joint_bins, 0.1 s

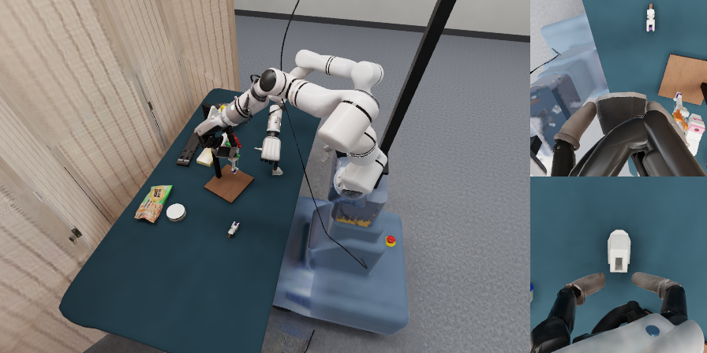R joints 61 -83 3 -55 22 -60 211, 312 -110 56, 1 -1 -100, -22 98 -1, 30, tips 14 94 121, 4 123 151, -8 77 94, -25 82 78, -43 76 77. L joints -109 -18 -10 -97 -116 46 161, 406 200 415, -30 -10 -95, 93 -25 -27, 50, tips 22 90 124, 44 133 144, 34 76 79, 51 74 70, 61 81 51. Camera 133 785 1053, 15 -63 -76, -97 -24 0

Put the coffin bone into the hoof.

127 123 127 134 128 127 127 94 128 128 128 128 128 128 128 128 128 128 128 128 128 128 128 128 128 128 128 128 128 128 0 128 128 128 128 128 128 128 128 128 128 128 128 128 128 128
